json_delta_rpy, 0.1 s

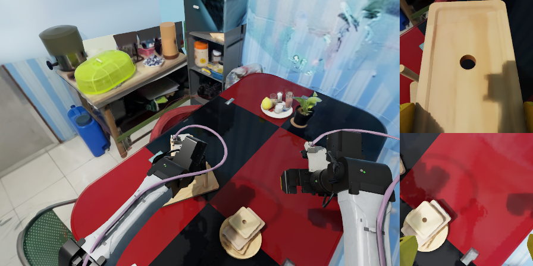R 273 -275 299, 46 2 -89, -1 -100 -2, 94. L 384 89 255, 73 12 -68, 15 -99 -1, 87. Camera -49 4 852, 69 4 -72, 2 -100 -3

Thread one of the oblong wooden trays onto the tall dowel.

{"left": {"position": {"x": -1.3, "y": 5.8, "z": -1.0}, "grip": 0.48}}
